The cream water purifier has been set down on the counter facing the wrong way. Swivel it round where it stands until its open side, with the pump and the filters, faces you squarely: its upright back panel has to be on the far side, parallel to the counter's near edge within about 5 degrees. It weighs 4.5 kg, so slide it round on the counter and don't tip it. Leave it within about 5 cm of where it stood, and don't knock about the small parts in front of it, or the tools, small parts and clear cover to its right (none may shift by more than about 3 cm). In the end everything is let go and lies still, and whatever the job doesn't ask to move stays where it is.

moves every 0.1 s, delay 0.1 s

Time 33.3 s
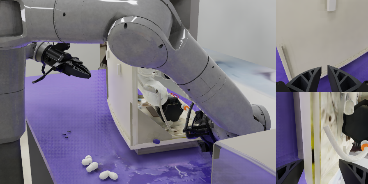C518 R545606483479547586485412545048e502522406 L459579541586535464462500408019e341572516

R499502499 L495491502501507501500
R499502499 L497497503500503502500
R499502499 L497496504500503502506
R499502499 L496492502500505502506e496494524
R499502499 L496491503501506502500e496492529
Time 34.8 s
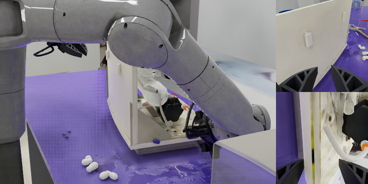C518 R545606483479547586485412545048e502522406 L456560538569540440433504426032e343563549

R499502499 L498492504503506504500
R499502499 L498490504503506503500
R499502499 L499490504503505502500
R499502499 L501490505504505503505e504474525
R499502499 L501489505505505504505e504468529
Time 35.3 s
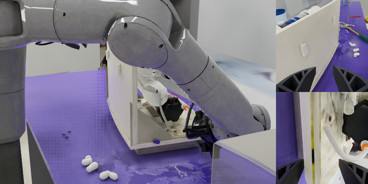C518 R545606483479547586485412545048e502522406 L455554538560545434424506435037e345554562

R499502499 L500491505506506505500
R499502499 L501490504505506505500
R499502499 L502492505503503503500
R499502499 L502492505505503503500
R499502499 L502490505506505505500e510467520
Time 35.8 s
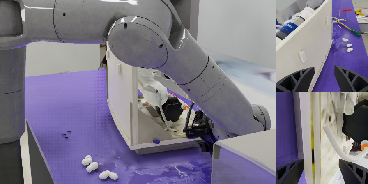C518 R545606483479547586485412545048e502522406 L455549538550554432417507444039e350541573

R499502499 L503488505508506505500e513460522
R499502499 L503492505507504505500
R499502499 L504492505507504505500
R499502499 L506490506509504506500
R499502499 L506489506510504506500
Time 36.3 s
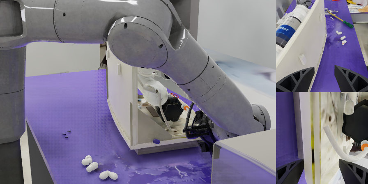C518 R545606483479547586485412545048e502522406 L456543539538566435411506454039e357525581

R499502499 L507489506512505506500
R499502499 L509489507514505507500
R499502499 L508492506511503505500
R499502499 L509493506512502505500
R499502499 L511493508515503507500
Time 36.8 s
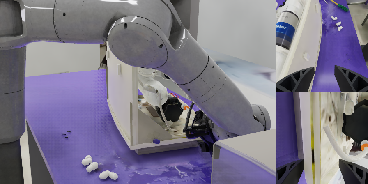C518 R545606483479547586485412545048e502522406 L459539540526581447407506464039e367506585

R499502499 L509494506510502505500
R499502499 L509496506509501504500
R499502499 L510497507511501505500
R499502499 L510497506512501505500
R499502499 L509498506511500505500e516467488
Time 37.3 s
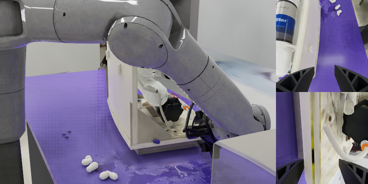C518 R545606483479547586485412545048e502522406 L463536542515592465405504470039e378489582

R499502499 L509499506510500505500e515466485
R499502499 L509498507510500504500
R499502499 L508498506508500503500
R499502499 L507499505508500502500
R499502499 L507500505507499502500e510477484
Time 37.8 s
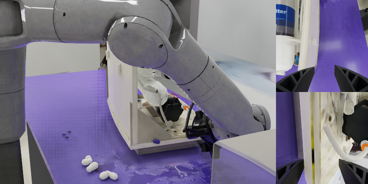C518 R545606483479547586485412545048e502522406 L466536543509597478404502473039e384478577

R499502499 L507500505507499503500e509475482
R499502499 L507498507507499502500
R499502499 L506498504506500502500
R499502499 L505499504505499502500
R499502499 L505500504504499501500e505485486
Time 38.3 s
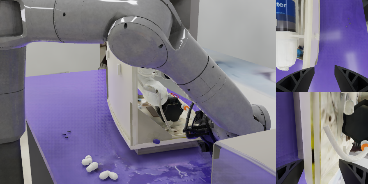C518 R545606483479547586485412545048e502522406 L468536544504599487403501474039e389469570

R499502499 L505500504503499501500e504484484
R499502499 L505498505505499501500
R499502499 L506499505505499501500
R499502499 L506500504505499501500
R499502499 L505500504504499501500e507487484
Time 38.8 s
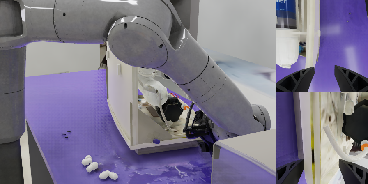C518 R545606483479547586485412545048e502522406 L469536545502600493403500475039e391464565

R499502499 L505500504504499501500e507486482
R499502499 L506498506506499501500
R499502499 L506499504505499501500
R499502499 L505500504504499501500
R499502499 L504500503503499501500e506491486
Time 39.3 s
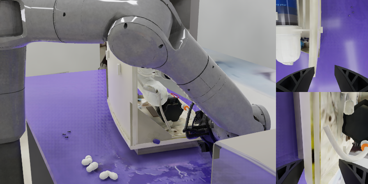C518 R545606483479547586485412545048e502522406 L471537546499600500403499475039e394460559

R499502499 L503499502e503492488
R499502499 L503498504
R499502499 L503498503
R499502499 L503499503
R499502499 L502500502
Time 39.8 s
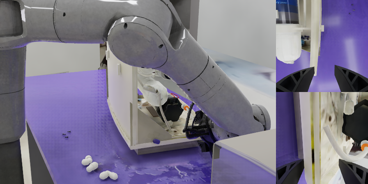C518 R545606483479547586485412545048e502522406 L471536546499600501403499475039e395458556

R499502499
R499502499
R499502499
R499502499
R499502499
R499502499
R499502499
R499502499
R499502499 L500506500
R499502499 L499511500
R499502499 L498514499
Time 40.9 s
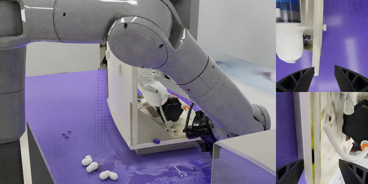C518 R545606483479547586485412545048e502522406 L472539547499600502403500474039e396458556

R499502499 L499513499
R499502499 L499512499e501498496
R499502499 L498508499e500496494
R499502499 L498506500
R499502499 L499507500
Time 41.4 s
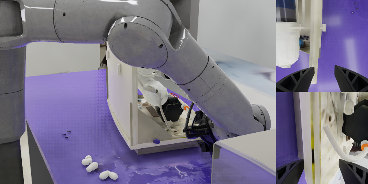C518 R545606483479547586485412545048e502522406 L472544547499600502403500474039e397458556

R499502499 L499508499
R499502499 L499507499
R499502499 L499506499
R499502499 L499506499
R499502499 L499506499
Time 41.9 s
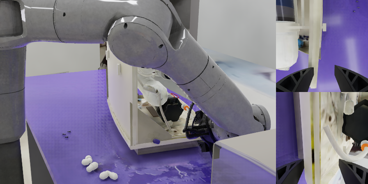C518 R545606483479547586485412545048e502522406 L472547547499600502403500474039e397458556

R499502499 L499505499e500498497
R499502499 L499504499e500498496
R499502499 L499503499
R499502499 L499503499
R499502499 L499503499
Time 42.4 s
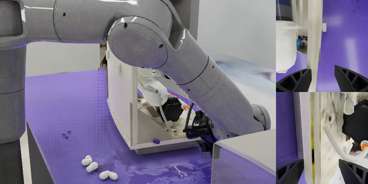C518 R545606483479547586485412545048e502522406 L472549547499600502403500474039e398458556

R499502499 L499503499
R499502499 L499503499
R499502499 L499502499499500500461
R499502499 L499501499499500500461
R499502499 L499500499500500500475
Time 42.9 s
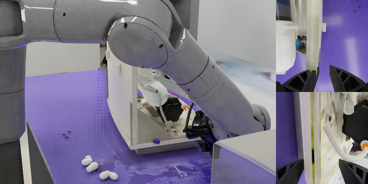C518 R545606483479547586485412545048e502522406 L471550547499600502403500474010e398458556

R499502499 L500500499500500500491
R499502499 L500500499500500500491
R499502499 L500500499500500500491
R499502499 L501498499
R499502499 L502496499
R499502499 L503495499
R499502499 L503493499
R499502499 L503493499
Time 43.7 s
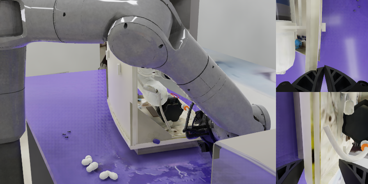C518 R545606483479547586485412545048e502522406 L471550547498600502403498474010e399458556

L504494499
L505494499
L505494499
L504494499
L504494499
L504495499
L503496499
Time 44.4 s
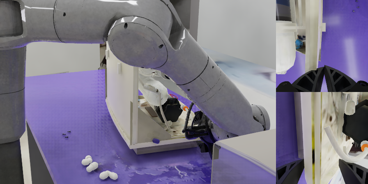C518 R544607483479547586485412545048e502523406 L472549546498600502403498474010e399458555

L502497500
L501498500
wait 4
R500500499 L502499501500501499491
R499499498500501500500 L502499502
R497498497500502500500 L503499504500503498491
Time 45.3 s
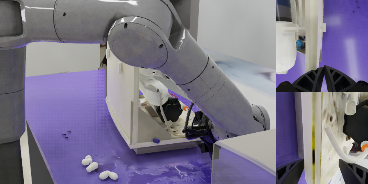C518 R544607482479548586485412545048e502522406 L472549546499600502403499476010e398458555

R500500500500500500500 L500500500500500500491
R500500500500500500500 L500500500500500500491
R503502503 L496501496
R503501503 L493502492
R502501502 L492503490
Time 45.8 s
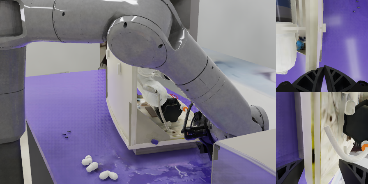C518 R544607482480547586486412545047e502522406 L471549545499600502403500476010e398458555

L492503489
L495502492
L498501495
L500501497
L500502497
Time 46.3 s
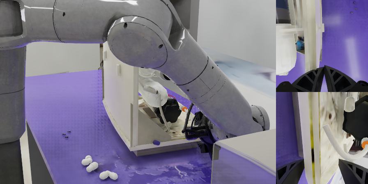C518 R545607482480547586486412545047e502522406 L469549543499600503403500476010e396457555

R500499501 L500500497499499499491
R500497501 L500498497
R499496501 L500496497499498499491
R499495501 L500496498499497499491
R500495501 L500498499
R501496501
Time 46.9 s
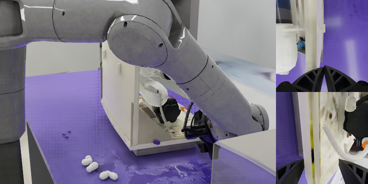C518 R544607483480548585485412546048e502522405 L469548542500600501404500472010e395457555

R500497501
R500497501
R500497501
R500497501
R500498501
R500498502
R500499502
R500499502
R500499502
R499499502
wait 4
R499499501501500499500 L500499500501501499491
R499498501502501499500 L500499500503502498491
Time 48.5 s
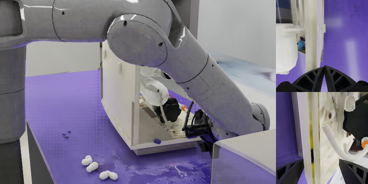C518 R545606482480548586485412546049e502521405 L469548542501600502404502473010e394457555

R500498501 L501499500503503497491
R501498501502501499500 L502498500503503497491
R501498501 L502498499
L501499499
hold
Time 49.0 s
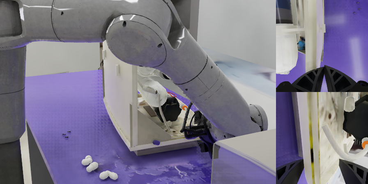C518 R545606482482547587485412544049e502521404 L469548542504600505403505475010e393457554

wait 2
R499499500501501500500 L502499501
R498499499 L502499501
R497499498500502499500 L503499503500502500491
R497499498500503499500 L504499504500503500491
R496498496500504500500 L506500506500504500491
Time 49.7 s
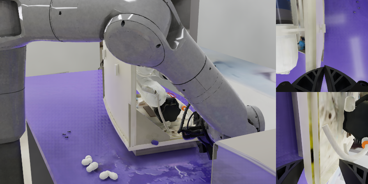C518 R544606481485546587486412545049e500520400 L470547544504600505402505478010e393457555

R494499494500505500500 L506501507500505500491
R492499493500506500500 L507501508500506500491
R490499493501506500500 L508501509499506500491
R489499492501507500500 L509501510499507500491
R488500492500508500500 L510501511500508500491
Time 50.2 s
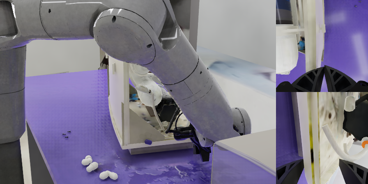C518 R541606478495546589491411546049e497517393 L473547547505600504401505489011e395458556

R491500494500505500500 L507501507500505500491
R490499495500504500500 L507501506500504500491
R489500494500506500500 L508501507500506501491
R490499495500505500500 L508501507500505500491
R490500495500504500500 L507501505500505500491
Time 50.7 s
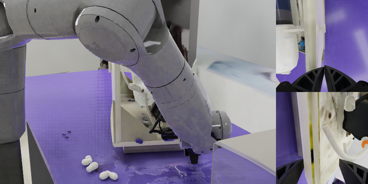C518 R536606475505546588496412547049e492516384 L477547552506600504400506500011e398460558

R490500496500505500500 L508501505500506500491
R490500496500505500500 L508501505500505500491
R491500497500503500500 L506501503500504500491
R492500497500503500500 L505500502500504500491
R492500498500503500500 L506500502500504500491
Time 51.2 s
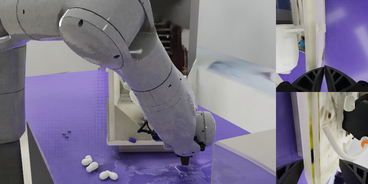C518 R533605473512546588500411547049e488516379 L480548554506600503400506507011e400460559

R492501498500503500500 L506500501500504501491
R492501498500502500500 L505500501500503501491e506498495
R492501498500502500500 L505500501500503500490e505497495
R493500499 L504500501
R493500500500501500500 L504500501501502500490
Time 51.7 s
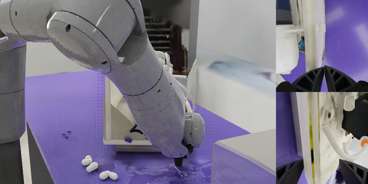C518 R531605472516546587502411546049e485517376 L482547555506600502401505512011e402460558

R494500500500502500500 L504500501501503500490
R493501499 L504501501
R493500499500501499500 L504500500500503500490
R493501499499501499500 L504500500
R493501500 L503500500500502500490
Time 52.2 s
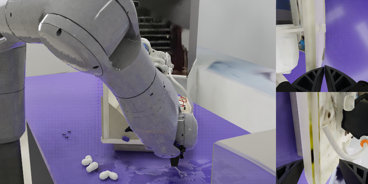C518 R530605471519546587504411546049e483517373 L484548556506600503401506515011e403461558

R493501500500501500500 L503500500500502500490
R493501500 L504500500500503500490
R493501499499501500500 L504500500e505497494
R493501499499501500500 L504500499500503500490e505497494
R493500500500501499500 L504499500
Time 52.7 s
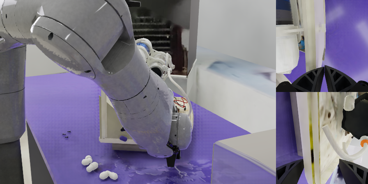C518 R529606470522546586506412546049e481518371 L485548557506600502402505519011e404461558

R494500501 L503499501
R494500501
R495501501
R495501501
R495501502
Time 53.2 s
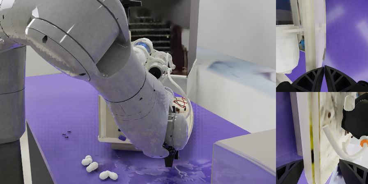C518 R528605470523546586506411546049e480518370 L485547557506600502402506519011e405461557

R495501502
R496500501
R496500501
R496500502
R498500502
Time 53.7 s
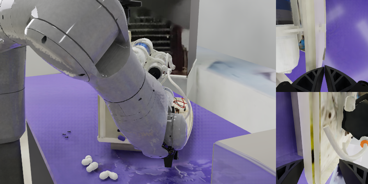C518 R528606470523546586505411546049e480518370 L486548557506600503402506520011e405460557

R498500502
R498500502
R498500501
R498500501
R498500501
R498500501
R498500501
R498500501
R498500501
R498500501 L500499499500501499490
R498499501501501499500 L500499499501502498490
R497499501 L501498499501503498490
R496499501501501499500 L501498499501503498490
R494499500501502500500 L503499500500503498490
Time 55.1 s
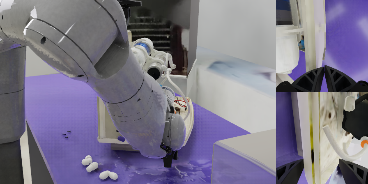C518 R528605470525546586505411546049e479519370 L486548558508600504403507523011e405460557

R493499499500503500500 L505499501499503499490
R491500499500503500500 L507499502499504500490
R491499499501504500500 L509499503500505500490
R490499498500506500500 L511499502500506499490
R488499497500507500500 L512500502500507499490
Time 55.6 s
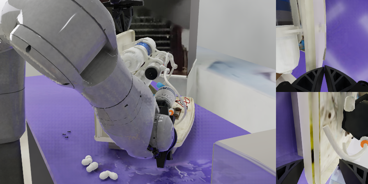C518 R524606469531545583508411545049e474521366 L489547559509600503405508530011e407462558

R486499497500507500500 L514500503500508499490
R485500497500507500500 L515500503500508500490
R488500499501505500500 L511500502500505500490
R487500499501505500500 L511500501500506500490
R484500499500507500500 L513500502500508500490
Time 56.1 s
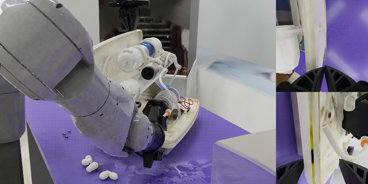C518 R520605467542545579513411543049e468523362 L495548561510599502408508539011e411464559

R500500500500500500500 L500500500500500500490
R500500500500500500500 L500500500500500500490
R507499499499502498500 L493501497499504501491
R506500502 L496501499
R509501503 L491502498
